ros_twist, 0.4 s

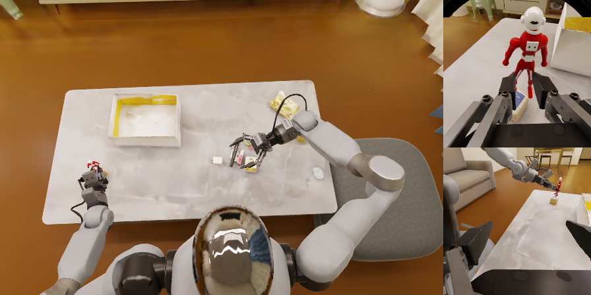R 402 -52 280, -33 91 -25, 94 34 0, 98. L 445 548 117, 85 29 -44, 32 -95 0, 24. Camera -11 17 1398, 38 -2 -93, -5 -100 0

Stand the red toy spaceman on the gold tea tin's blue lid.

right_twist: {linear: {x: 0.000, y: -0.002, z: -0.001}, angular: {x: 0.00, y: 0.00, z: 0.00}}
right_gripper: {position: 0.098}
left_twist: {linear: {x: 0.004, y: 0.029, z: -0.012}, angular: {x: 0.01, y: 0.01, z: 0.08}}
left_gripper: {position: 0.018}
